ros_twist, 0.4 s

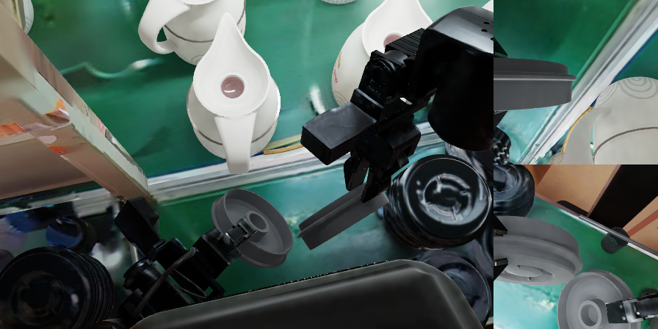R 260 -182 228, -48 16 -86, 82 44 -37, 20. L 233 5 132, 32 -51 -80, 44 -67 60, 42. Camera 149 9 938, 24 -5 -97, -20 -98 0

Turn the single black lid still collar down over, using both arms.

right_twist: {linear: {x: 0.000, y: 0.000, z: 0.000}, angular: {x: 0.00, y: 0.00, z: 0.00}}
right_gripper: {position: 0.000}
left_twist: {linear: {x: -0.006, y: 0.005, z: -0.047}, angular: {x: 0.01, y: 0.00, z: 0.00}}
left_gripper: {position: 0.040}
